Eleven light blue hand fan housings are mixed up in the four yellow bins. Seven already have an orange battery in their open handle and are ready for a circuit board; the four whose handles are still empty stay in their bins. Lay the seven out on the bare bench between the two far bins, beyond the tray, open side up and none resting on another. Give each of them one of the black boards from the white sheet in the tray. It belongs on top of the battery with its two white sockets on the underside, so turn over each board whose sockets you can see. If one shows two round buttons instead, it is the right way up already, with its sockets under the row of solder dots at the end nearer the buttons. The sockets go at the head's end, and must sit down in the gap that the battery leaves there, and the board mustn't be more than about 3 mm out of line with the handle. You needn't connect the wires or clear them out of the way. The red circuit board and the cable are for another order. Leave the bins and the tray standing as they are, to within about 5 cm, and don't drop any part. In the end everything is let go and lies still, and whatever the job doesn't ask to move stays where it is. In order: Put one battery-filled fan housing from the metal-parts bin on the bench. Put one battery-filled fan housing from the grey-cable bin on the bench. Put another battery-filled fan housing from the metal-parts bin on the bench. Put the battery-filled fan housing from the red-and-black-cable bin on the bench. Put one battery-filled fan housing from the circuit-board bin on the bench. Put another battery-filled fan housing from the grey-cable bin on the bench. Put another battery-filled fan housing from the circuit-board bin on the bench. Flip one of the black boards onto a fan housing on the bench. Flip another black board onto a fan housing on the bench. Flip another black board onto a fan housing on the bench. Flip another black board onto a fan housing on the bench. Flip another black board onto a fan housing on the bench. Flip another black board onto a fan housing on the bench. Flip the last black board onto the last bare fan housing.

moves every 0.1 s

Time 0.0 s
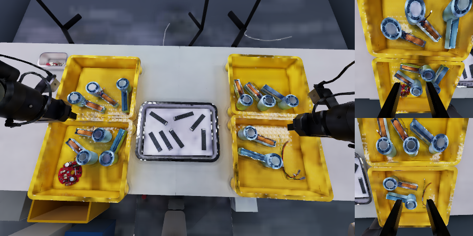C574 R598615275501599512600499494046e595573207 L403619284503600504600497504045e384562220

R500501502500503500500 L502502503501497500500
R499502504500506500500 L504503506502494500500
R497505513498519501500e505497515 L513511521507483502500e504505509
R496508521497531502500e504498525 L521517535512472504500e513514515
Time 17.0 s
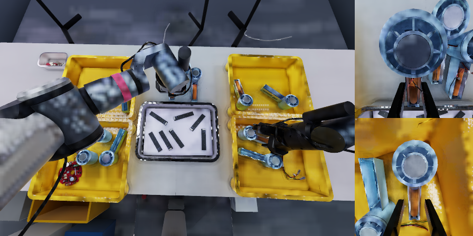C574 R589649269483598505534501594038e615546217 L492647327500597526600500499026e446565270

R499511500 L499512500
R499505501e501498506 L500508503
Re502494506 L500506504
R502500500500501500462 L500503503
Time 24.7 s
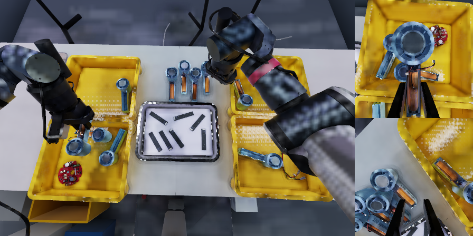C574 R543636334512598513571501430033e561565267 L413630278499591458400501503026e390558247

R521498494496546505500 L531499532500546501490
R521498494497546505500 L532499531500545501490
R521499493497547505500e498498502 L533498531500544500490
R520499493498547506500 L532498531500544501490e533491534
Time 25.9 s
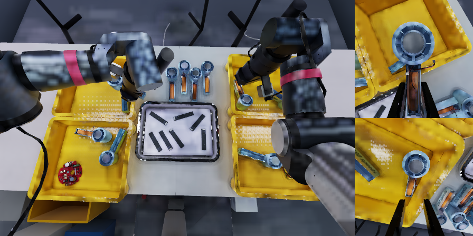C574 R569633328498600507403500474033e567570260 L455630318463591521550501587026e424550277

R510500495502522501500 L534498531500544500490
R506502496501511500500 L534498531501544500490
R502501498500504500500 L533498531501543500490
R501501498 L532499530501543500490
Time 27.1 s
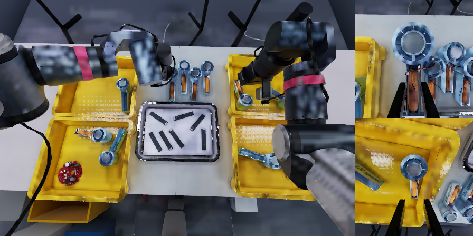C574 R571634327499600508401500489033e568572257 L478635338501591542600500499026e429549279

hold
hold
R500504500 L500503500
R500509499 L500507500501499500490
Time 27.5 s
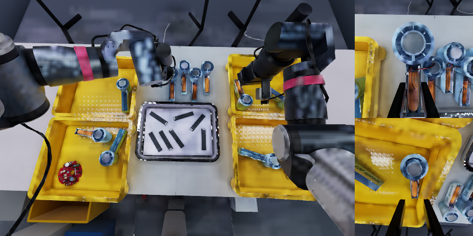C574 R571635327499600509401500489033e568572257 L478636338501591542600500499026e429550278

R500522498 L500518499
R499532499 L500528499
R498533498 L498531499
R498529500 L498529499
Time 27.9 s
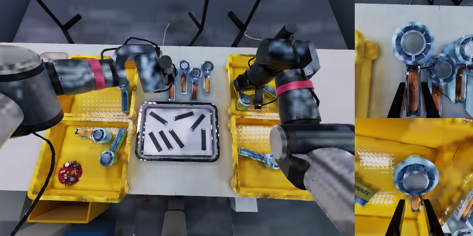C574 R572647327499600508400500490033e567572258 L478646338501590543600499500026e434555276

R498519501 L499521499
R498510500 L499514499
R498503502 L499506501
R498501500 L499503500
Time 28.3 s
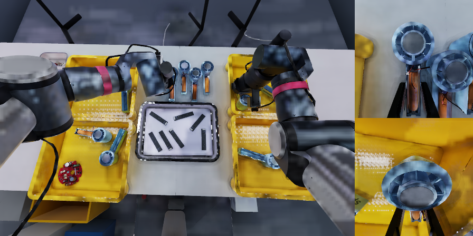C574 R572651326499600508400500491033e566571259 L478651338500590543600500500026e437558275

R498500501500499500467 L500501500500500500514
R498499501500499500467 L500500499500500500508
R498500500500499500476 L500500499500500500505
R498500501501499500476
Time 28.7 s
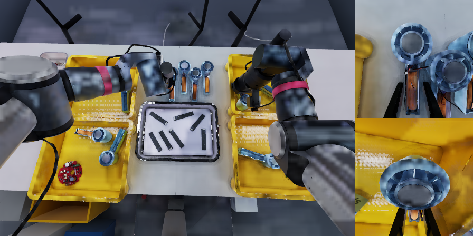C574 R572651327499600508400500490026e566571259 L479651338501590543600499500033e437558275

R498500501501499500476
hold
hold
hold
L499496500
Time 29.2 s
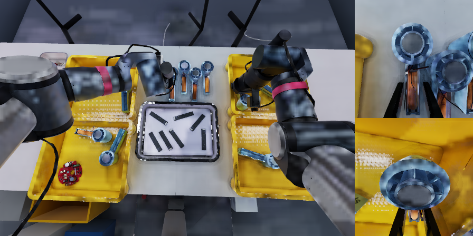C574 R572651327499600509401500490026e566571259 L478651338500590543600500500033e436558275

L499491500
R499491500 L500476501
R500483500 L500464501
R500467501500499500490 L492462494499508500500
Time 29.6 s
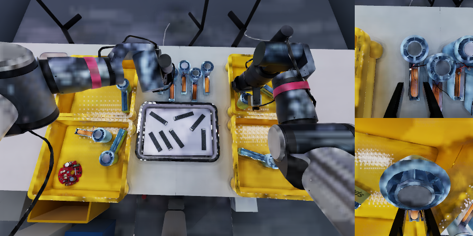C574 R571646326499600508401500488026e566572258 L477641337501591542600500497033e429552277

R501455500 L483465484498514500500e453481498
R500457503500489500490 L466479472496522501500e440482488
R497466502499478500490 L457492461494530501500
R493481502498467499490 L448499455493532502500
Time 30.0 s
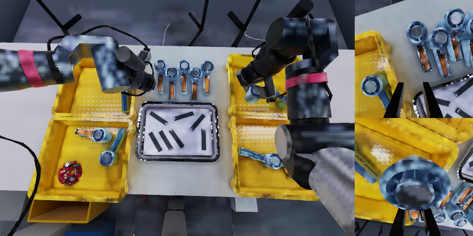C574 R569631327497600506407499464026e569571258 L462633324514593533592501460033e406543272

R490492503499459498490 L448500455493532503500
R490498501498457498490 L447501455494532504500
R490498502498457498490 L448500455494533504500
R490498503499457497490 L447500455495533505500e469480471
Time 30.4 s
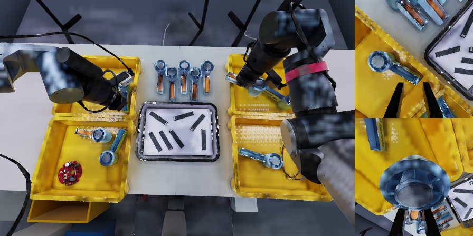C574 R563630327497600501449500414026e570567262 L440634305520597516560501420033e389531262

R490498503500456497490 L447500455496533506500e473482470
R490498503500456497490 L447500454496533506500
R490498503500457497490 L447500455497532507500
R490499503500457497490 L450500458499530507500
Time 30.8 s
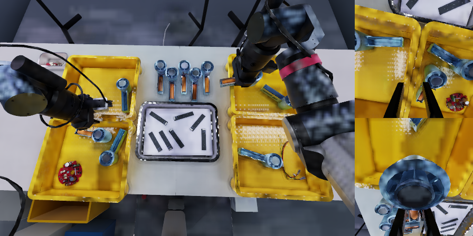C574 R558630328500600500516500401026e570564264 L418633287514599503512501401033e380524251

R491499503501457496490 L454500459499529506500
R490498503502457497490 L467501470499520504500
R489498503502456498490e507494503 L478501481500512503500
R490498503502456498490e507494502 L491501492500507501500
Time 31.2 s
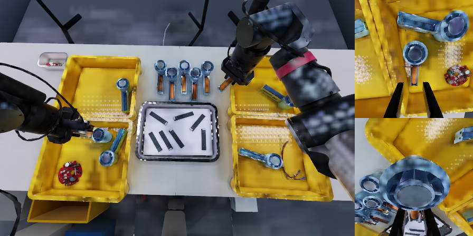C574 R553630328502600503574501433026e571562265 L405634276509600499484500401033e376519244

R491498503503456497490 L497501497
R490498503503460498490
R491499503502462499490
R495502503502472499490
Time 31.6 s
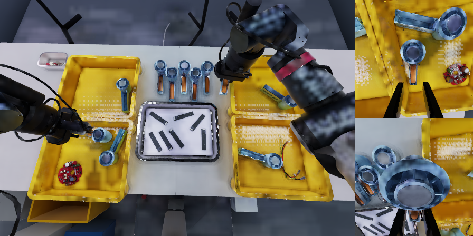C574 R548630329501600508599500487026e573562265 L404634275508600498483500401033e376518244

R497504503502483499490
R499506501501492500490
R502507500
R502505500
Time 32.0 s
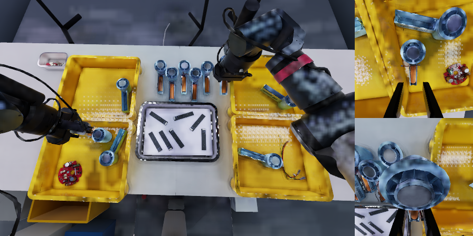C574 R547633330500600509600501498026e573562265 L404634275509600498483500401033e376519244

R501501500
hold
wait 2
R502503498500499499490 L500504500
R502507495 L500508500
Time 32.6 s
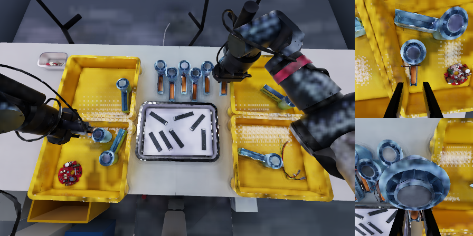C574 R547634329500600509600500499026e572562265 L405635275509600498483500401033e377520245

R502519495 L500521499
R501529497 L500532499
R500530497 L500533498
R500527498 L499530499
